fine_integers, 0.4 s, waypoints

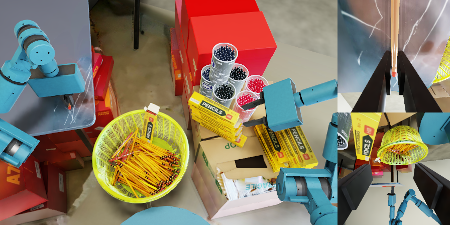R 487 -248 747, 1 74 -67, -100 2 0, 54. L 513 337 748, -4 -1 -100, 18 -98 1, 7. Camera 61 -13 1507, 49 2 -87, 4 -100 0
48652,-24834,74721,-17092,17367,7588,5436,51346,33671,74770,31178,2791,-590,679

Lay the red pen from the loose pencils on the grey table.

48587,-24429,74785,-17053,17438,7637,5500,51347,33653,74180,31186,2807,-584,2380
